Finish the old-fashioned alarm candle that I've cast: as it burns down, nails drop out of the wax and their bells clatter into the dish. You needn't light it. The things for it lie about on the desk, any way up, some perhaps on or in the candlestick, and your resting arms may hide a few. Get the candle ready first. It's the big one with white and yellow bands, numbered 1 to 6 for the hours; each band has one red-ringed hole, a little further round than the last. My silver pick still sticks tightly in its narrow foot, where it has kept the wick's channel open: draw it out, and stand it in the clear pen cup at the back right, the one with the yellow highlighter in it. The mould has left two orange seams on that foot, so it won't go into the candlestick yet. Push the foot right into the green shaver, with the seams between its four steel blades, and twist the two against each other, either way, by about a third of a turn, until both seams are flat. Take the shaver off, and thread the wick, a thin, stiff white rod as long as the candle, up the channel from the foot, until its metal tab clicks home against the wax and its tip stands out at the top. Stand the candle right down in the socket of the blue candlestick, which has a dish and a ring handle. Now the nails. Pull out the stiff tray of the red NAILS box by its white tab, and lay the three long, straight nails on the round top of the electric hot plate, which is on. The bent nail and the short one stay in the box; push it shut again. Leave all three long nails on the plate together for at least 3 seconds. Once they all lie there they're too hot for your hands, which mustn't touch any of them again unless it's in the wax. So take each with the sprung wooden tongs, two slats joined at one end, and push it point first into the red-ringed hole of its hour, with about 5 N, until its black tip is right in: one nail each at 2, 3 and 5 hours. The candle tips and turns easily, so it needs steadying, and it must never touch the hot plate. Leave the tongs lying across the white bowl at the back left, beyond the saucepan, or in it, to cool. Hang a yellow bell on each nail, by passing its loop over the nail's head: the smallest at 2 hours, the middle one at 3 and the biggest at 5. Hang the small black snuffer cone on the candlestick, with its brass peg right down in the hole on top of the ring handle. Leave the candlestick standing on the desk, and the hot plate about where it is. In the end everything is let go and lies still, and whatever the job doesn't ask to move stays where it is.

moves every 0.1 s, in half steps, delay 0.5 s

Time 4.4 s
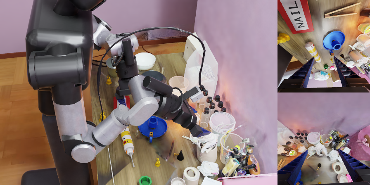C542 R559718454577558525531500405104e457713428 L496753498517594472599484506070e453705575

L485512483499494507500
L487510484498494505500e508498498
L489506488498496505500e513494503
L494504492
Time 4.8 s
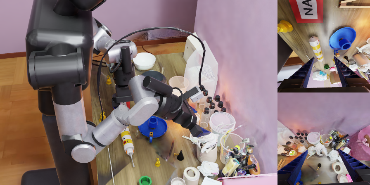C542 R559718454577558525531500405104e457713428 L492756492511595471599492513070e454707571

L494506492499498503500
L494506487498496505500
L494506487498496505500
L494502492
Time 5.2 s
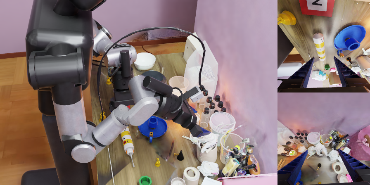C542 R559718454577558525531500405104e457713428 L490758489508595470599497517070e454708568

L496502497e510494506
Le510494506
hold
hold
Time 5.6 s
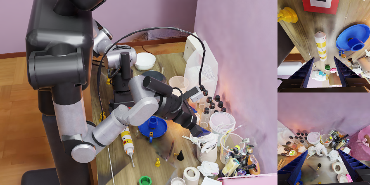C542 R559718454577558525531500405104e457713428 L489759487506595470598500519070e455708568

hold
L496518500500496500500
L492536497500492500500
L491542496501492502500
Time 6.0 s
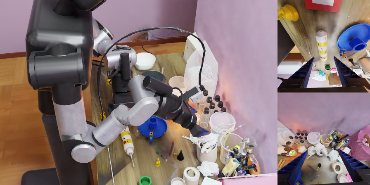C542 R559718454577558525531500405104e457713428 L488759487506595469598500519070e455708568

L495538494
L496522493
L497520495
L502520490
L501522493
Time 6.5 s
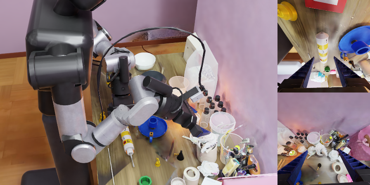C542 R559718454577558525531500405104e457713428 L487765486507595470597500523070e453708568

L500512496
L498510496
L501510493
L499510494
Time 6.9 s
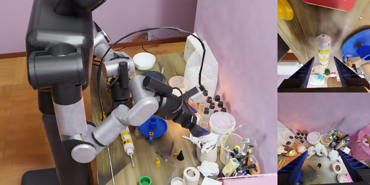C542 R559718454577558525531500405104e457713428 L487770485507595470597500523070e451709567

L500510496
L500512496
L502512495
L500506496500498500460
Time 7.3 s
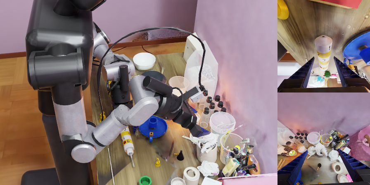C542 R559718454577558525531500405104e457713428 L487772484507595470597500523070e451710566

L501500497500498500460
L499500498500500500460
L499500498500500500461
L499498498500500500461
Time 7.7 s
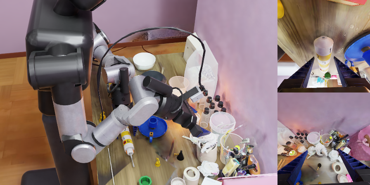C542 R559718454577558525531500405104e457713428 L488775484507595470597500523070e451710565

L499498498500500500460
hold
hold
hold
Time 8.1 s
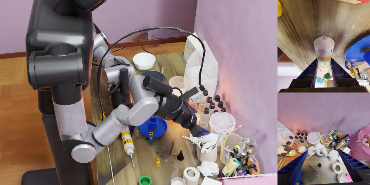C542 R559718454577558525531500405104e457713428 L488775484507595470597500524040e451710565

hold
R486492503505490497500 L502470499
R472484503513480494500 L504440500
R480486492508488494500e473490433 L507448496
R480488492507488496500e473484424 L529458499490504489490
R470488504509480496500 L547456505484508481490
R477488494508486494500 L549458509487504482490
R478488496509486496500e467482456 L548462507485506483490
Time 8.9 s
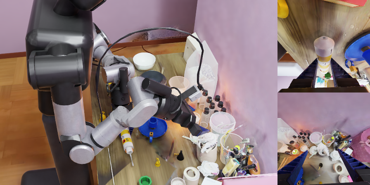C542 R556716456576555535539504408104e454713424 L487769484507595471597501524040e452710566

R474484497511482495500e468478449 L559460506482510478490
R477492494509486496500 L556468510486506480490e488492526
R477492494509486496460 L553468507485506483490e486494521
R474486497511482495460 L556464510481506480490
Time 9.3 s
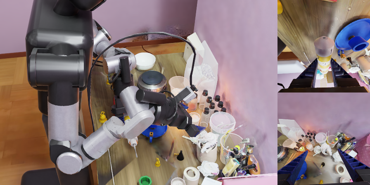C542 R551713456574549546549508413104e448710413 L494761484514592463598493521040e453707570

R479490493509486496460 L554470513486504480490
R479490495509486496460 L553470511487506482490
R474488497511482495472 L559464511483508479490
R479490495510486497488 L558468513486504480490
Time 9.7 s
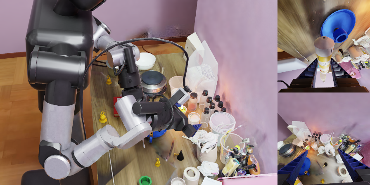C542 R546710457568542560561512422090e442707406 L504754485523584451597482515040e452705576

R479490495510488497500 L553470511485504483490
R473488500511482495500 L559464511483508479490
R479492497509486496500 L559468515487504482490
R479490495509486496500 L558468513487504482490e507492505
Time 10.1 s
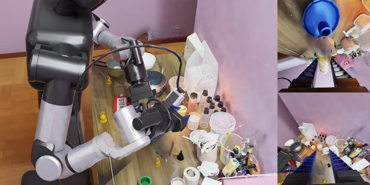C542 R540706458561534572572515432032e439705403 L516746486532573440594469512040e452702581

R475488499510484497500 L557466511485506479490e508494503
R479490497508486498500 L556468514485504483490
R490494498505492497500 L533484512493500490490
R497502504504496498500 L530486512494500492490
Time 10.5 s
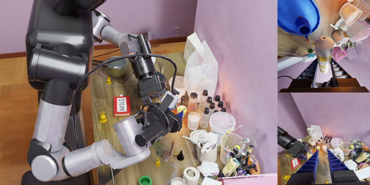C542 R535704458553526580579517442031e437704402 L526740488537561430590459512040e453699585

R498504510504496498500 L528482506491502491490
R497504513502494499500 L534482510493500490490
R498502510 L525484505494500492490
R499502507502498499500e507510514 L523486506495500494490
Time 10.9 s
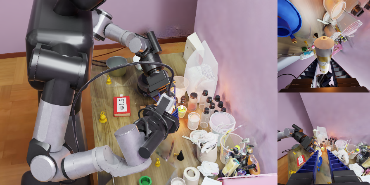C542 R531702458546520587585518451031e438704401 L535734489541550424585449512040e455697586

R498502505e506510517 L520488504496500496490
R500500504502498499500 L516490505496500497490
R500500504 L513490504496500496490
R500500504502498499500 L515490504
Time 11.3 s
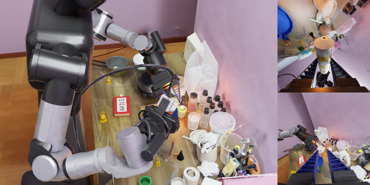C542 R531702460543518588587518453031e438705402 L539732490541544420583445512040e457697585

R498502505 L515492504496500497490
R500502504 L511492504
L509494504
L505496502
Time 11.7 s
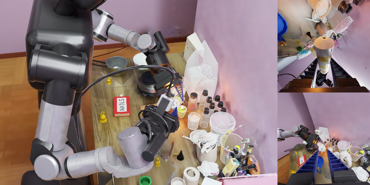C542 R530702461543517589587518455031e439706404 L542730490542541419581443513040e457698584

L505496502
L504496503
L504496503
L503498501
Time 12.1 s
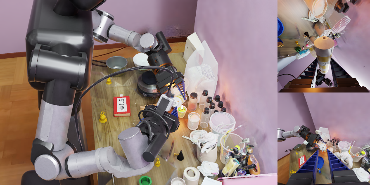C542 R530703461542517589588519455031e439706404 L543729490542539418580442513040e458698583

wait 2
R503508510
R505514520
R506512521
R504506512
R503506510
R504508509
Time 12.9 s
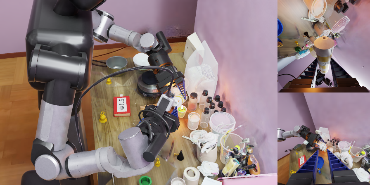C542 R531704462542517589588518455031e439706405 L543729491542539418580442514040e458698583

R503506510
R504506509
R504506509
R504506509
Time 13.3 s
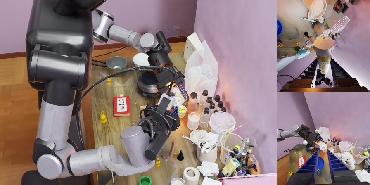C542 R531706465542517589588518455031e440707407 L543729491542539418580442514040e458698583

R504504507
R502500504499500498469
R500500500499500498469
R500498500500500500484
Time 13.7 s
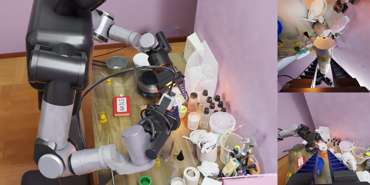C542 R532707467542517589588518455031e440708408 L543729491542539418580442514040e458698583

hold
hold
hold
hold
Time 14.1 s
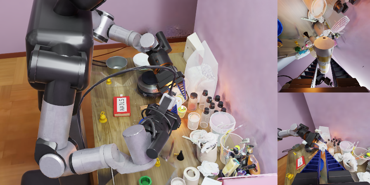C542 R533708468542517589588518455004e441708408 L544729491542539418580442514040e458698583

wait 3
R496494491
R493486481
R488480472
R487478469
R483472457
R481464449
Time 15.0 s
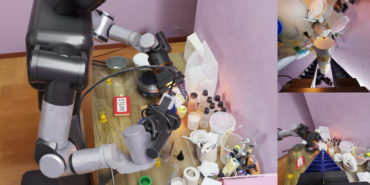C542 R532707467542517589588518455004e440708408 L543729490542539418580442514040e458698583

R481464445
R480464443
R482466442e496488484
R482466442e500490487
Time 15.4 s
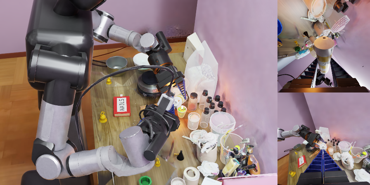C542 R530702461542516589588518456004e439705404 L543729490542539418580442514040e458698583

R492480466
R500496487
R501504497
R501504497
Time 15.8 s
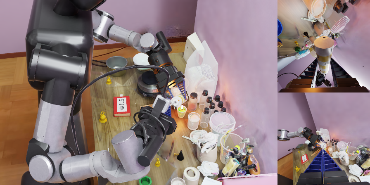C542 R525694450541517590588518456004e438702399 L544729490542539418580442514040e458698583

hold
hold
hold
hold
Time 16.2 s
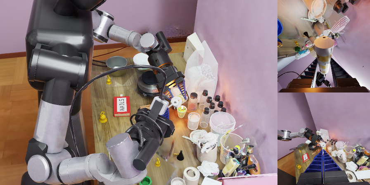C542 R524691446542517589588518456004e439701396 L544729490542539418580442514040e458698583

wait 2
R524506499487510506497
R551510499475518513497
R558506509473518513497
R558510513473518513497
R560514521475516513497
R562514525477514512497
R542508521484508508497
R542508521486508507497
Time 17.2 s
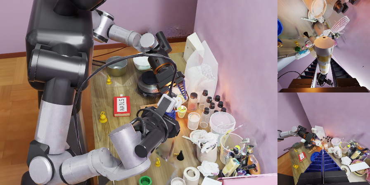C542 R533694445550533580580519443004e444698392 L544729491542539418580442514040e458698583

R556516521483512511497
R557516525483510511497
R558516522483510511497
R562518520483512511497
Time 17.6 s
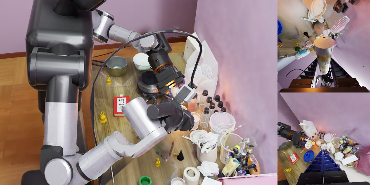C542 R545697448554550568571515432004e456692387 L544729490542539418580442514040e458698583

R565518519483512511497
R565518519481512512497
R568518515480512510497
R568516515482512509497
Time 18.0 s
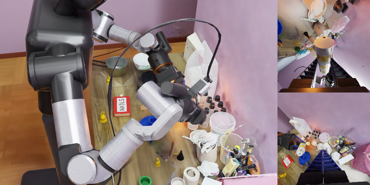C542 R557701451556562555563512423004e472687388 L544729490542539418580442514040e458698583

R538510510490508507497
R531522509494506505497
R542544508490508507497
R539544512492506506497
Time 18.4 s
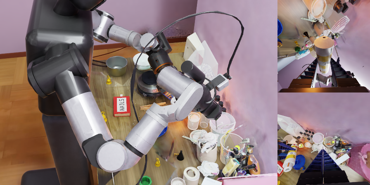C542 R571705454555573540554505416004e488682394 L544729490542539418580442514040e458698583

R525548510
R517562507
R508562507
R507562505
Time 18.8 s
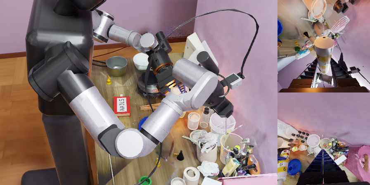C542 R580711456553579531549501413004e496680401 L544729490542539418580442514040e458698583

R510562506
R506560504
R504534503
R504528503
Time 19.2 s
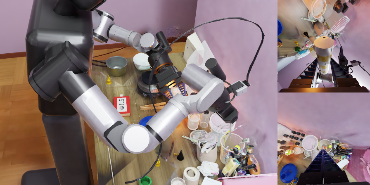C542 R585722458553580529548500412004e498682406 L544729490542539418580442514040e458698583

R506528504
R503532501
R503522501
R501518502
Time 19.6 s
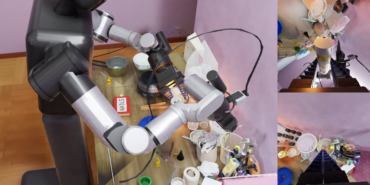C542 R586732458553580529548500412004e497686408 L544729490542539418580442514040e458698583

R501516502
R501516502
R501514502
R501512502
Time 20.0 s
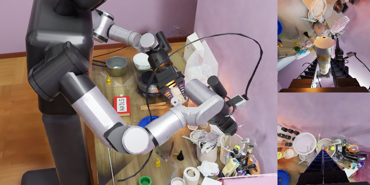C542 R588737459553580529548500412004e496687410 L544729490542539418580442514040e458698583

R503512501
R500512500
R500506500498500501521
R500502500498500501521
